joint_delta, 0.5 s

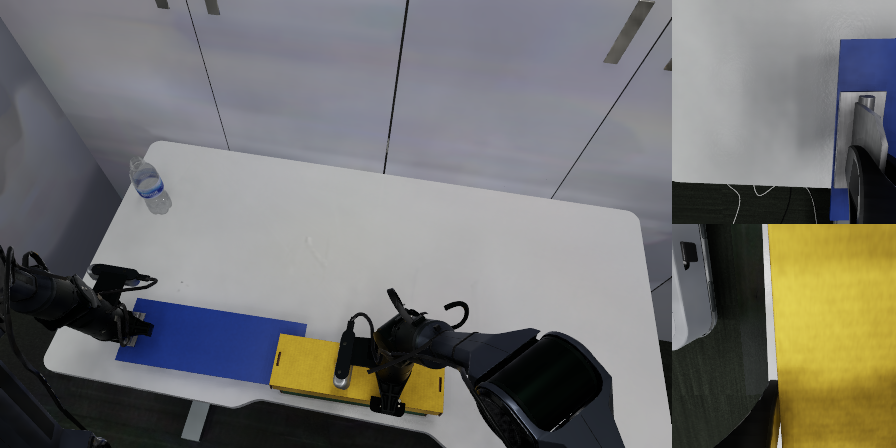R joints 44 125 -62 -3 30 -44, 243 -64 92, -1 0 -100, 100 2 -1, 91. L joints 26 109 -31 -21 6 44, 233 415 102, 14 4 -99, 5 -100 -3, 3. Camera 17 -16 958, 51 10 -85, 19 -98 0

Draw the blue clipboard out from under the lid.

R497498496511505491488 L587534455504559578497
